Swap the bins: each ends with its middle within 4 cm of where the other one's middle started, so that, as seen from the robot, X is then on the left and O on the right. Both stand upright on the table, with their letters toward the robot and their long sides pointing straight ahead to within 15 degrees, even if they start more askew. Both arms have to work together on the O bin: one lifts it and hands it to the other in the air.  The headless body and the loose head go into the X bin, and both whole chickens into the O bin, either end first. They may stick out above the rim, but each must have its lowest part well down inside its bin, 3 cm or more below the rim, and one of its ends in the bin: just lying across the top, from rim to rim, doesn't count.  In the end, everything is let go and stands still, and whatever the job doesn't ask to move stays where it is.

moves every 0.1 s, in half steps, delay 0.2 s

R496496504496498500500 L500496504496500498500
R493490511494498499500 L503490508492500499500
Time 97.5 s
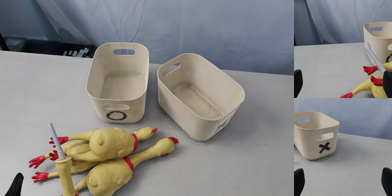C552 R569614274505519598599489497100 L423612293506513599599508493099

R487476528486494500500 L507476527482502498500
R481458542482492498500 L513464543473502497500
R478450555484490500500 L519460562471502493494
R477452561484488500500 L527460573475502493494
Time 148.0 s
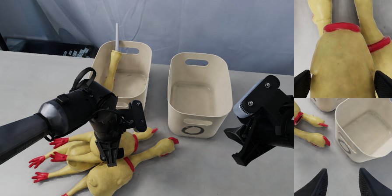C552 R543603315466578553571485568042 L477641323501599512520511403075

L498508502500500500460
L498508502500500500460
L498508500500500500460
L498474500502500498490
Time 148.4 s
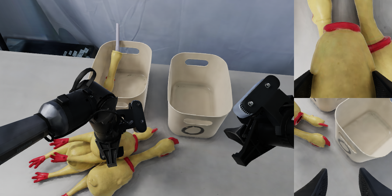C552 R543603315466578553571485568042 L477641323501599512520511403070

L498438498506500497490
L493396493515500490490
L491360489528500481490
L491368489530500478490
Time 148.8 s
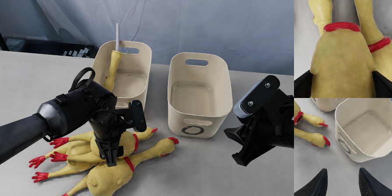C552 R543603315466578553571485568042 L477639323502599513520512403070

L488394487524500483490
L491438493515500490490
L494466499507498495490
L496480500
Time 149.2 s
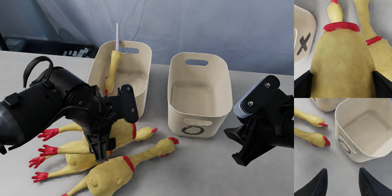C552 R543603315466578553571485568042 L477621321511596526522523405070

L496482502
L496482502
L496482502
L496484502
L496486502
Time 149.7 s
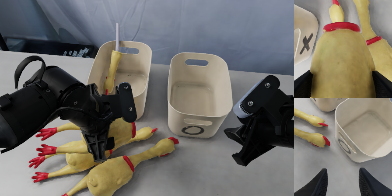C552 R543603315466578553571485568042 L476619320512596527522524405070

L496490502
L498494502
hold
hold
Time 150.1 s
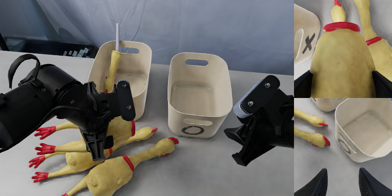C552 R543603315466578553571485568042 L476618321513595528522524406069

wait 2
L501488508504498498490
L502474518506496497490
L505442542513488492490
L509416559521480490490
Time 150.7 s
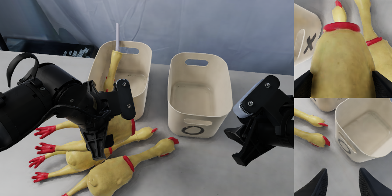C552 R543603315466578553571485568042 L476616321513595529523525406069

L509404575525472487490
L508408586527468487490
L504422586524464485490
L502432586524462485490
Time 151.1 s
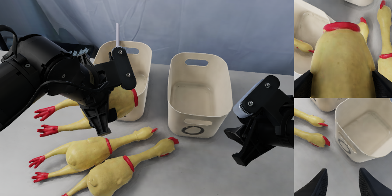C552 R543603315466578553571485568042 L478601331516589543535535413069

L500446583522462483490
L497456581520460484490
L495468579518460484490
L495476579518458482490
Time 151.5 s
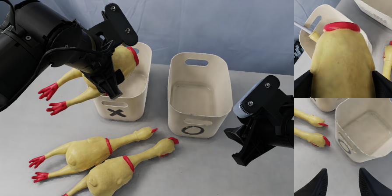C552 R543603315466578553571485568042 L479587345514580558556542429069

L495488577520460480490
L497494579520462478490
L505500582523464473490
L512504585525466471490
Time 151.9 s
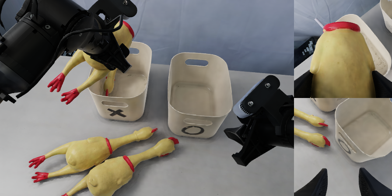C552 R543603315466578553571485568042 L477583357507573568575541449069

L518512585526470467490
L522518586526474467490
L530528585528478463490
L534536585528482463490
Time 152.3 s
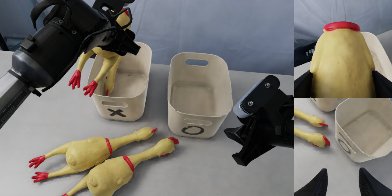C552 R543603315466578553571485568042 L478584369502563578590533471069

L527528559521490473490
L528542551515494476490
L528554551515496476490
L530556551513496474490
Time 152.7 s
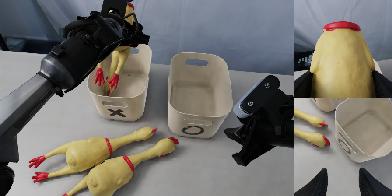C552 R543603315466578553571485568042 L481588380503552585597518485069

L528572547509500477490
L525580541508502479490
L525586539505502477490
L520590536504502479490
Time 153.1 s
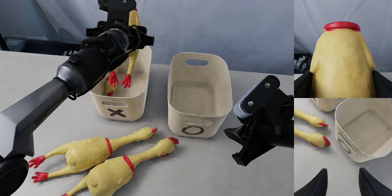C552 R543603315466578553571485568042 L484596388506546589599505490069

L518584530500504484490
L513576523499504488490
L510562517499504492490
L510554513499504494490
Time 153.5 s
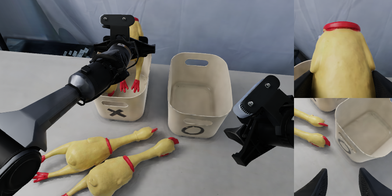C552 R543603315466578553571485568042 L486609393510543590599494492069

L509546509500504496490
L507542507
L507538505498504498490
L505536505
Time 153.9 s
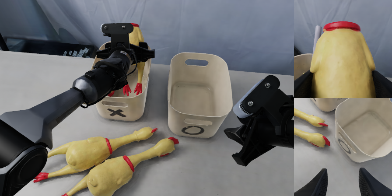C552 R543603315466578553571485568042 L486615395512542590599490492069

L505536505
L504536504496504500490
L504536504
L504530502
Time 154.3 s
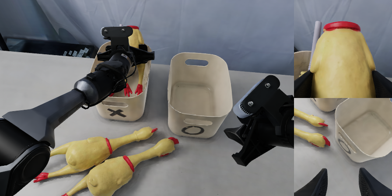C552 R543603315466578553571485568042 L486618396512541590599488492069

L504524500
L504520498
L506520497
L506518497
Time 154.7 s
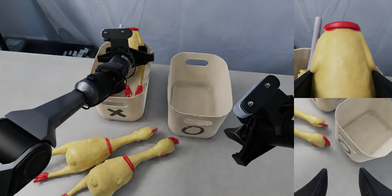C552 R543603315466578553571485568042 L486620397513542590599488492069

L506518497
L504516500
L502512500
L500506500
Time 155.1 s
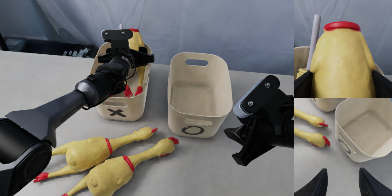C552 R543603315466578553571485568042 L486621397514542590599488491069

hold
hold
hold
hold
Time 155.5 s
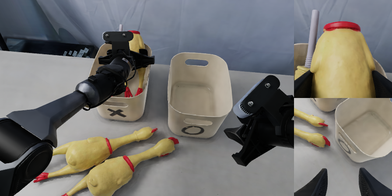C552 R543603315466578553571485568042 L487623397514543589599488490069

R492504499500496498500 L500498500500500498520
R482508498500490498500 L500500500500500498520
R457516495499478492500 L500500500500500498516
R439524493501468488500
R424532491500460484500 L495492489498500500500
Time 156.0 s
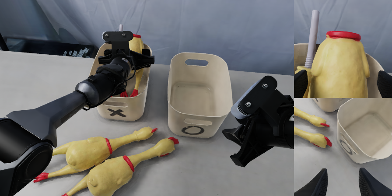C552 R541603314465578552569485570042 L487623397514543589599488490087

R422538491502456482500 L488482479496500502500
R447528496500468486500 L490482481
R453526497501472488513 L473470473494500501500
R453524497501474488513 L453464463490498501500
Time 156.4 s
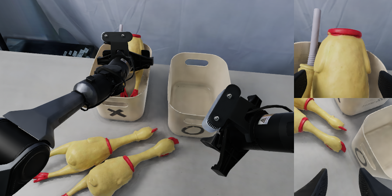C552 R529607312460580544552480583042 L486622395514544589599490490088

R447526496500472486506 L440460455488500503500
R445528494500470486511 L432458454490500503500
R447528494500470486511 L432462454490500503500
R449528494501470488505 L432466454492502503500
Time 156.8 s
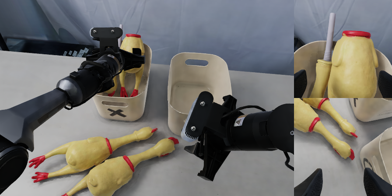C552 R521610310459583538537477590057 L478617389513549586599491491088

R463524496501478490500 L452476465494502503500
R463524494501476490510 L452476465494502503500
R457526493501474488510 L447474460494502503500
R451528494501470488505 L436472455492502503500
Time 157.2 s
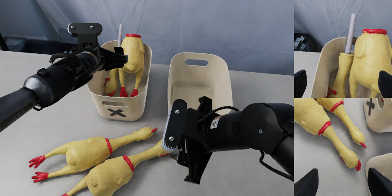C552 R513613309458584533522474594067 L467612383511553584599493491088

R463524492499478490500 L454476465
R463526490499476488511 L454476465496502500500
R456528489498474486511 L447478460494500501500
R448532488498470486505 L434476453492500503500
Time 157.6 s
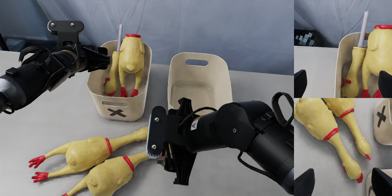C552 R505616308458586529509472596077 L458608377511556582599495491088

R464528488497476488500 L454482467
R466528488497476488508 L454484465494500503500
R462528486499474488508 L447486460494500503500
R454530487498470486500 L434482451492500503500
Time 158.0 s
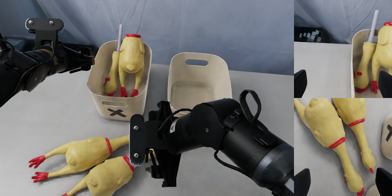C552 R498619307459588524494471596087 L448604371510558581599496491088

R466526488499478488500 L453486463494500501500
R468528488499478488500 L453484463494502501500
R466528488499476488500 L451484459492502501500
R467528490498474486500 L447484458492502501500
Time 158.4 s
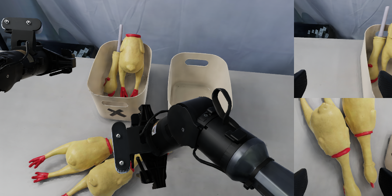C552 R491622306460590519481471594092 L439601365508560579600498491088

R471528489499476488500 L453486461494502501500
R483522490497484490500 L473492473
R485524490497482490500 L481496476
R483526490499480488500 L484496480496502498500
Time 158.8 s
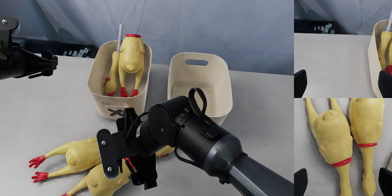C552 R485624305462591515469472591092 L430597360508563578600499491088

R481528490499478488500 L482494480
R485528492499480490500 L486494482
R487524491497482490500 L488494483496502498500
R491520491497486492500 L494496487
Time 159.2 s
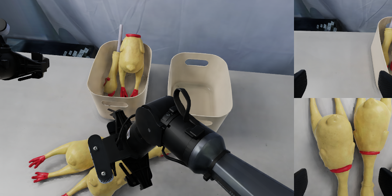C552 R482627304464593513459473587092 L426597357508564577600499490088

R495520493497486490500 L499500490
R495524493497486490500 L503496494
R495526493499484490500 L505496495
R499522494497488492500 L505496495
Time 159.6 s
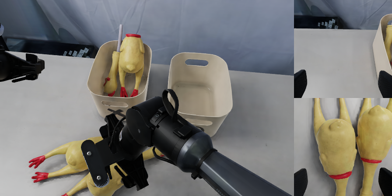C552 R480629303466593510453474584092 L424596356508565576599500490088

R504516496497492494500 L506496497
R503512494497494494500 L504498498
R503510494498496496500
R503510494498496496500
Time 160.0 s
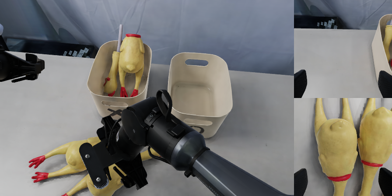C552 R479630304467594509448474582092 L424596355509565575599499490088

R505512495498496496500
R505510495
R504508496
R502506496
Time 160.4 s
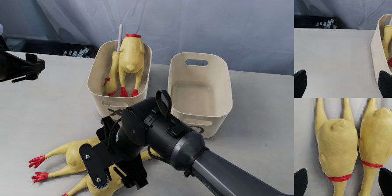C552 R479631303468594508447475581092 L424596355509565575599498489088

hold
hold
R500518498
R498534498
R492560497500498500500
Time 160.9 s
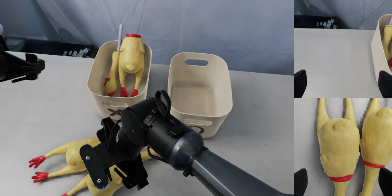C552 R479631303468595508446475581092 L424596355509565575599498490088

R484578500
R484566502504498504500
R478562505
R473560507
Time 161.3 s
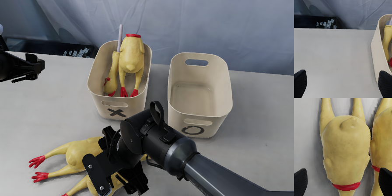C552 R479641302470595507444477580092 L424596355509565575599498490088

R475554507
R478546505
R484528504
R488516501
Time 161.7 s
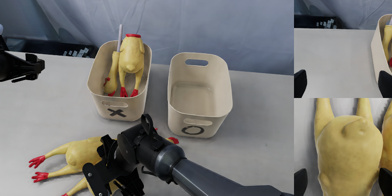C552 R477651303470595508444476579092 L424596355509565575599498490088

R492510497498502502460
R494506497498502502460
R497506494496502500460
R499508492496502500460
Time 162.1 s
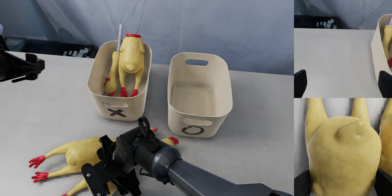C552 R475653304468594510444473579075 L424596355509565575599498490088

R497508492496502500460
R499508492496502500460
R499472492
R501440492
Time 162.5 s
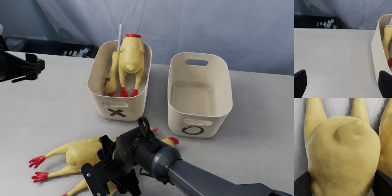C552 R475653304468594510444473579072 L424596355509565575599498490088

R509398487
R513362486
R510362497506500503490
R507378505509500505490
R505420509510502503490
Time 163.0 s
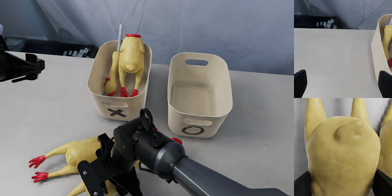C552 R476642300470595503444480580072 L424596355509565575599498490088

R504450514508502503490
R502464516510502503490
R500468516511502505490
R500468518511502505490
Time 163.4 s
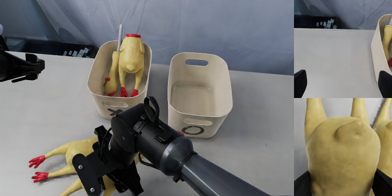C552 R477634298470595503443480580072 L424596355509565575599498490088

R500468518511502505490
R498472516509502505490
R499480512506502503490
R501490508
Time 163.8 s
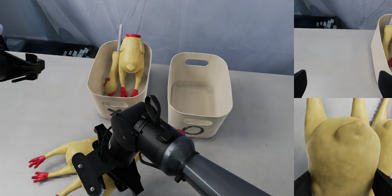C552 R477632299470595505443478579072 L424596355509565575599498490088

R501496506
R501498506
R498498504
hold
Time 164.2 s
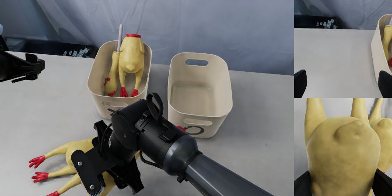C552 R477630300469595507444476579072 L424596355509565575599498490088

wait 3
R502494504500504502490
R505486509500510502490
R513464525505522505490
R521444538507532509490
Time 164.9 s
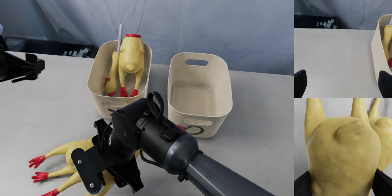C552 R477629301469595508445475580072 L424596355509565575599498490088

R526428553509540511490
R530422565510544513490
R533424577510546515490
R539428580510544513490
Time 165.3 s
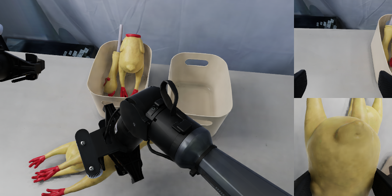C552 R479621308466592518461469587072 L424596355509565575599498490088

R539440578510540513490
R537452572507534511490
R532466567505530509490
R532474569505528509490
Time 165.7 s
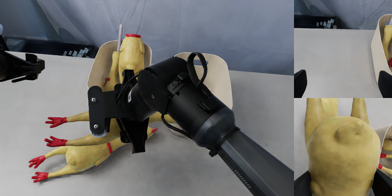C552 R484608322464587533487460591072 L424596355509565575599498490088

R534478569505528509490
R534480571505528509490
R537482574505528511490
R537484576508528513490
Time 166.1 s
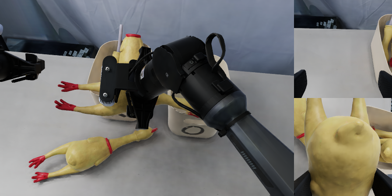C552 R489602335465583543505456589072 L424596355509565575599498490088

R535488572508526513490
R535490576508528513490
R536492580508530515490
R530494569508528515490
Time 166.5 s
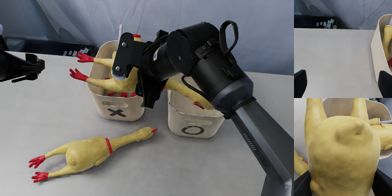C552 R495599347467579552522453586072 L424596355509565575599498490088

R534500571508530515490
R539502574508532517490
R531502559506526515490
R537506558506530515490
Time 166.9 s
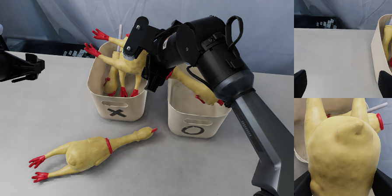C552 R501598359470574560540453579072 L424596355509565575599498490088

R541510560504534518490
R547514561505540522490
R553520560503544524490
R555524554503544524490
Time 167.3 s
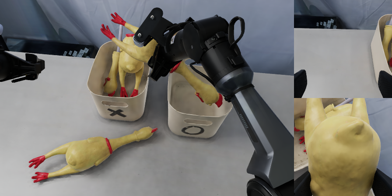C552 R507599368475571566557456569072 L424596355509565575599498490088

R554530546501544522490
R551534540501542522490
R550540534499542522490
R552548530501542522490
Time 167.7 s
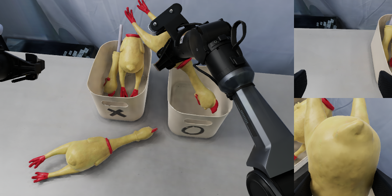C552 R516602377484567572578464551072 L424596355509565575599498490088

R551550526501542522490
R547552521503542524490
R540544515505538524490
R527532511504528518490
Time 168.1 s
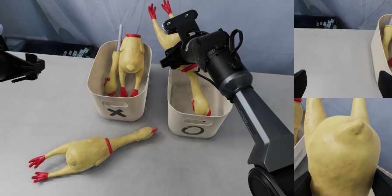C552 R524610382494566575592475530072 L424596355509565575599498490088

R519522508506522513490
R515514504505518511490
R510518503505516511490
R508516501505514509490
